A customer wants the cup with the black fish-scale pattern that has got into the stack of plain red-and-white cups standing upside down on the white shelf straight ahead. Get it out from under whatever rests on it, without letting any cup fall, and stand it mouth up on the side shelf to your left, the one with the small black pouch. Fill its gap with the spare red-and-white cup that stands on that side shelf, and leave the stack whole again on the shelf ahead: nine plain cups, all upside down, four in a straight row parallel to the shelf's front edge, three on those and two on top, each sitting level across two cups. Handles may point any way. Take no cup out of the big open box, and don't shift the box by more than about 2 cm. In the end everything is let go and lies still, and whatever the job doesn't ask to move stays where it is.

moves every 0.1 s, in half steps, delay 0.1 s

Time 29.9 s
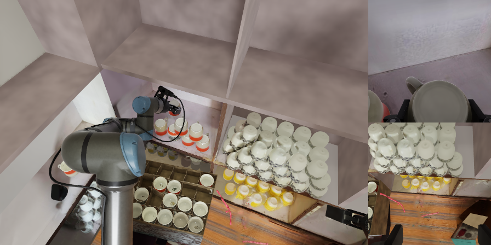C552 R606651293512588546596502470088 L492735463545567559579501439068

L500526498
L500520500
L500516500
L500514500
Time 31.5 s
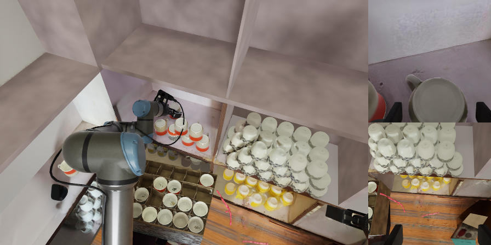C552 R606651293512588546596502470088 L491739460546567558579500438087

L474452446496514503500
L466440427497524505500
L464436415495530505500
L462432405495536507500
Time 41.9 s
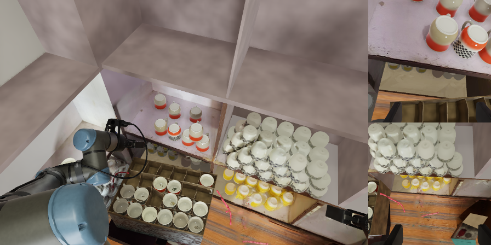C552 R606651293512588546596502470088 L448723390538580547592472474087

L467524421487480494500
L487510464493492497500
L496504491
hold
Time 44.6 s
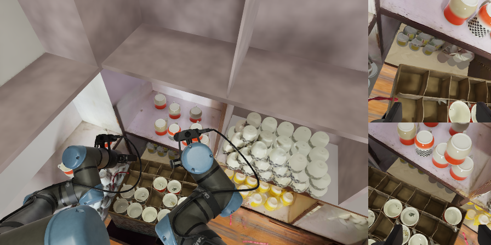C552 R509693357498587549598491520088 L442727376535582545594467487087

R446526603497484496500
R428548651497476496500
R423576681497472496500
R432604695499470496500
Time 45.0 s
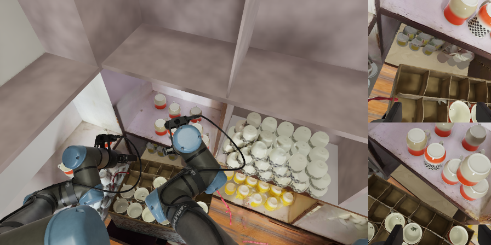C552 R499699376494588547595490530088 L442727376535582545594467487087

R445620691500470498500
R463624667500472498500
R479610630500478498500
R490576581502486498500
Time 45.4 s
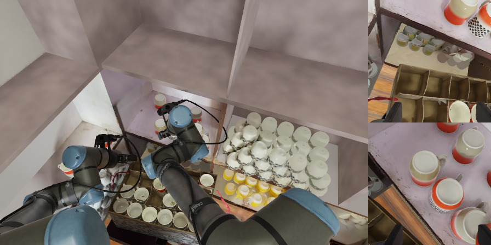C552 R490720409487588545587489547088 L442727376535582545594467487087

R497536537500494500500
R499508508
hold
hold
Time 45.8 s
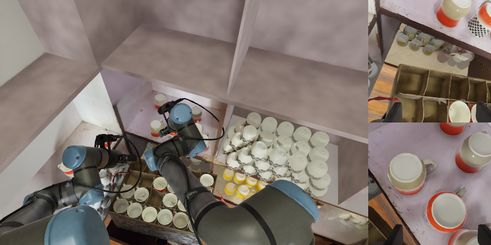C552 R489727416485588544585488551088 L442727376535582545594467487087

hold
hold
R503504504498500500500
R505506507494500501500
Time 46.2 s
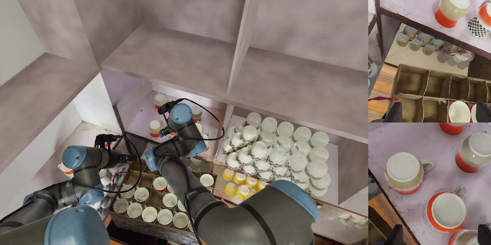C552 R489727416485588544585489551088 L442727376535582545594467487087

R511510514489500504500
R511512516485498505500
R512520520485498505500
R509524519487498504500
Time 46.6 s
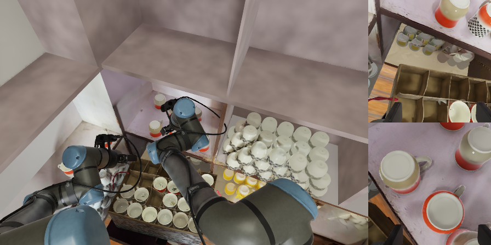C552 R491728419483591538585494552088 L442727376535582545594467487087

R507522515491500504500
R502522512494500503500
R498526513496500501500
R496530513
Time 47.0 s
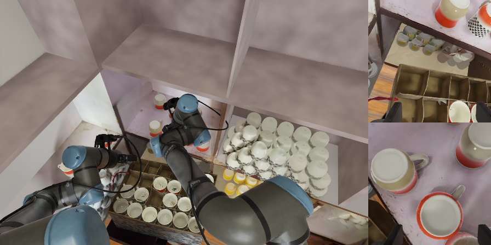C552 R492732421481593533585499553088 L442727376535582545594467487087

R496532513
R496532511
R494530513
R494526511
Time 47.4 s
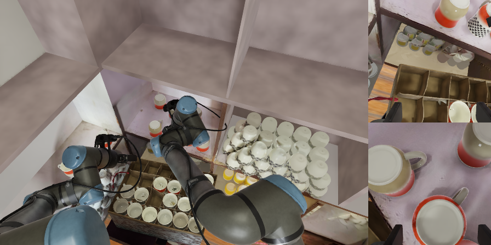C552 R491738423481593532585499553088 L442727376535582545594467487087

R494524509
R495520507
R495516507
R497510505
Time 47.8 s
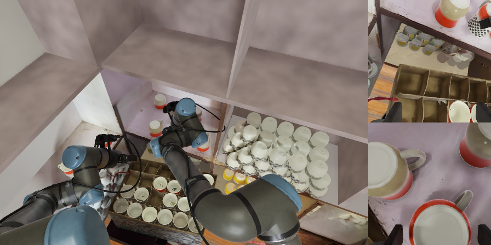C552 R491742425481593532585499553088 L442727376535582545594467487087

R497508505
R496506503498500500460
R496504503498500500460
R498502500498500500460
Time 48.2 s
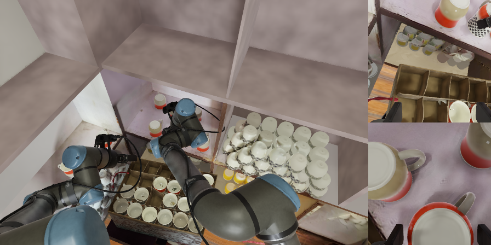C552 R490744425481593531585500553079 L442727376535582545594467487087

R500502500500500500473
R500502500500500500475
R500502500500500500475
R500492500500500500475 L499492496498494498500
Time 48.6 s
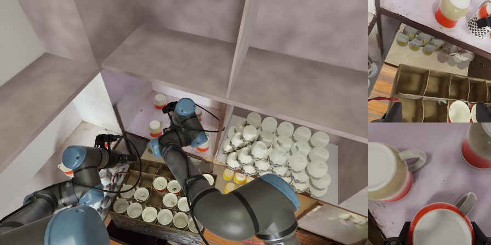C552 R490744425481593531585500553069 L442727376535582545594467487087

R500484500 L500484490495488497500
R499470494501502504490 L501470482493484495500
R496456489503502508490 L502466477493484495500
R488446470503504518490 L505456473493484495500
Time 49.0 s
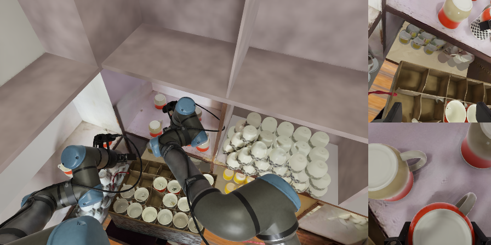C552 R490741425480593531585501552069 L442724374533583545593465495087

R482442455504506524490 L505452471493484495500
R474434436504508534490 L508444468493484495500
R471432430503510540490 L511442470493486495500
R468432426502508544490 L513440471493486495500
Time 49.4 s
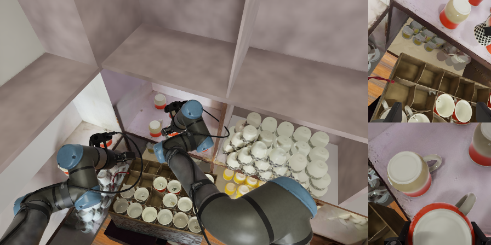C552 R486732416467588534586514549069 L443715369532584545592462506087

R472432434502508544490 L516442475493486495500
R474436438502508542490 L518444476493484497500
R477436439502508542490 L520446478495484497500
R479440443500508543490 L521448480495484495500
